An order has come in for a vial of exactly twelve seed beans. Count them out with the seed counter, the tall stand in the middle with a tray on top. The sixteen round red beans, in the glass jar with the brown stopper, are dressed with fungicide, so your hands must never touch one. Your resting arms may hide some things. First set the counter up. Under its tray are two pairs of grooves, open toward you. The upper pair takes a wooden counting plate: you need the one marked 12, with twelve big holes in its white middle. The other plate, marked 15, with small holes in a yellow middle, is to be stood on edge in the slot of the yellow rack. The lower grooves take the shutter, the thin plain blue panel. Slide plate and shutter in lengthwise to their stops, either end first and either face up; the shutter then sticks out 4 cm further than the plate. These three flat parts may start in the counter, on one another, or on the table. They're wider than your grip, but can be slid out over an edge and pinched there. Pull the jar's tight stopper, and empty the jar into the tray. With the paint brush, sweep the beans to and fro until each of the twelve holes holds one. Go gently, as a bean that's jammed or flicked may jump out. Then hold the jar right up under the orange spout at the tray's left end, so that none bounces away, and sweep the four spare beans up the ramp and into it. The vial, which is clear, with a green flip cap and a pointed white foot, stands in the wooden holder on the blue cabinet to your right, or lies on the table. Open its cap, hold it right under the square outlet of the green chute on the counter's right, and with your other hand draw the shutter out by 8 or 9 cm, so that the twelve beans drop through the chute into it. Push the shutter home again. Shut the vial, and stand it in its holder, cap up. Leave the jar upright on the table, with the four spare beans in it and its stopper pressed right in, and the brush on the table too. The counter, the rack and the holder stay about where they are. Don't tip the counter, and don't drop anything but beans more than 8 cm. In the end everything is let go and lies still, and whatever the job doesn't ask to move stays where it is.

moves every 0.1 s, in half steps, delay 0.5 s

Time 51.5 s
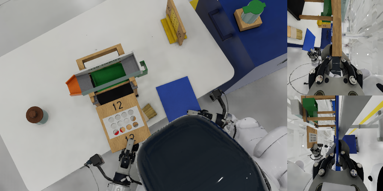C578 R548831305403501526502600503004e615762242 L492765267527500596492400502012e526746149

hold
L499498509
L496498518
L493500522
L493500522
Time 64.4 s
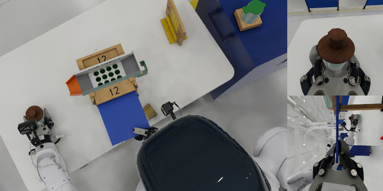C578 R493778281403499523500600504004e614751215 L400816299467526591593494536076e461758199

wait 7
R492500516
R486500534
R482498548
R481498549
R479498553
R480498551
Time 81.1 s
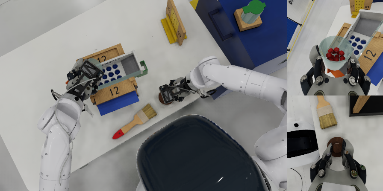C578 R521820319437574479464496593028e629740298 L465751322519558579577542451075e440741201

L511500502496502537490
L509504501494502532490
L509504501495502527490
L507502500496502528490
L507504500496502528490
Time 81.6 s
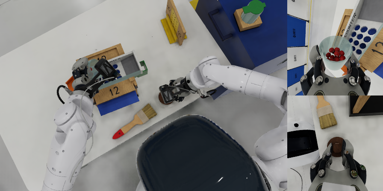C578 R521820319437574479464496593028e629740298 L465753322496565576557564448075e439738206

L509506501496502526490
L509504501496502526490
L506504501496502526490
L506506501495502523490
L506502501495500523490
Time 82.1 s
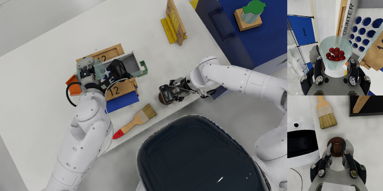C578 R521820319437574479464496593028e629740298 L465756322478565573538575445075e440737211

L506498501496500526490
L509494501496500526490
L507494500496500526490e499480525
L508492503497502524490e497474524
L503490502496502526490
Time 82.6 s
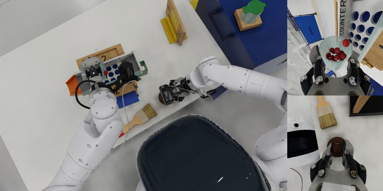C578 R521820319437574479464496593028e629740298 L466758322465561571521579442075e442735216

L504492500496500526490
L506494501496500526490
L506498501496500514490e501486517
Le496486510
L497496501
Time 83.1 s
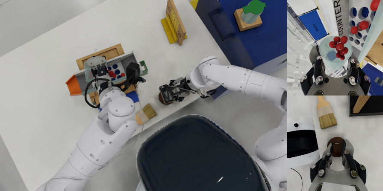C578 R521820319437574479464496593028e629740298 L466757322452554569502579439075e443732221

hold
hold
hold
hold
hold
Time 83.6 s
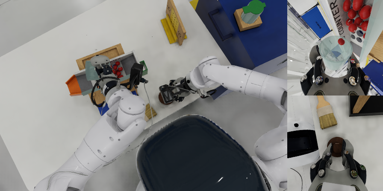C578 R521820319437574479464496593028e629740298 L467756323446550568494578437075e444730225

hold
hold
hold
hold
hold
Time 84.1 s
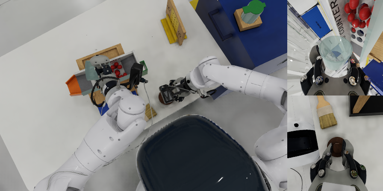C578 R521820319437574479464496593028e629740298 L467756323446550567494578437075e444730225

hold
hold
hold
L497502501503500483490
L494504499506500468490
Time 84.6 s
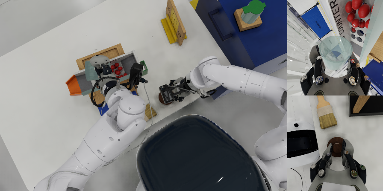C578 R521820318437574479464496593028e629740298 L467756323446550567494578437075e443730224

L489500498507500462490
L491500499507500462490
L489498498507500462490
Re501490510 L489498495507500462490
Re501488510 L486492496508498460490
L486488496508498460490
L484484495507498462490
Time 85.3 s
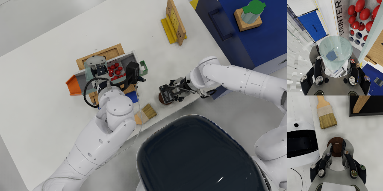C578 R521820318437574479464496593028e629740298 L467756323460559570513579440075e440731219

L484484495507500462490
L481480493509498463490
L476478490508496465490
L475474487505496473490
L473472486505496477490
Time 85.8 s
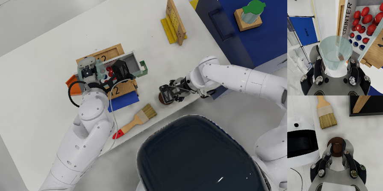C578 R521820318437574479464496593028e629738299 L465754322482566573541573444075e436732210

Re501490510 L475470484506498480490
Re501488510 L475468484506498480490
R501500498500500500526 L473474483504496479490
R501500498500500500526 L469482481506496480490
R500500500502500501522 L466488479506494480490
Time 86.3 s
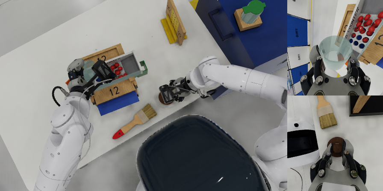C578 R521820318437574479464496593028e629738299 L460748319499565576561561449075e433732202

R497498501502500501506 L464490478504494479490
R499470497504498498500 L457504475506492475490
R503440495506496494500 L444522469508490472490
R494444499 L458526476506492480490
R482466496511496497500 L461532480503492483490
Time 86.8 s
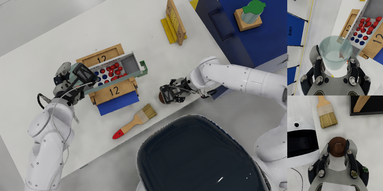C578 R522821318437575479464496593051e630736300 L454742314509561578572550453075e431731193

R479484485515494491500 L462536478507494478490
R471480475514492492500 L450548474505490477490
R468484473517490492500 L452554475505490477490
R465486469519488488500 L457556478508490476490
R465486469516490489500 L462552478507490478490
